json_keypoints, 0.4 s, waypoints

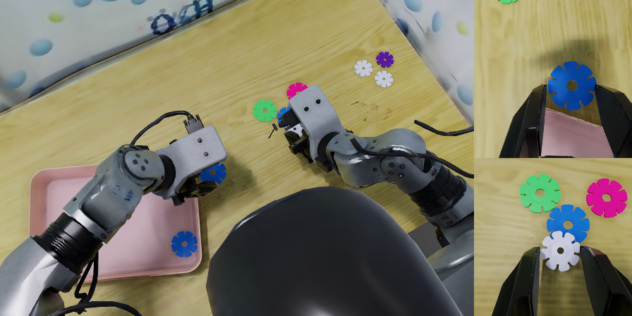R 271 -140 31, 63 11 -77, 16 -99 -1, 30. L 255 25 62, -1 -57 -82, -100 0 1, 40. Camera 87 48 713, 25 -11 -96, -39 -92 0
{"right": {"points": [196.0, -152.6, 123.8, 267.4, -115.0, 31.6, 275.2, -164.0, 31.0]}, "left": {"points": [256.5, 93.1, 160.6, 225.4, 24.9, 62.2, 285.3, 25.1, 61.4]}}

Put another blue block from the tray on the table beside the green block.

{"right": {"points": [212.0, -215.0, 119.5, 290.3, -199.8, 26.8, 284.9, -246.4, 26.5]}, "left": {"points": [275.3, 34.9, 140.7, 250.4, -34.7, 41.9, 307.6, -30.8, 41.4]}}
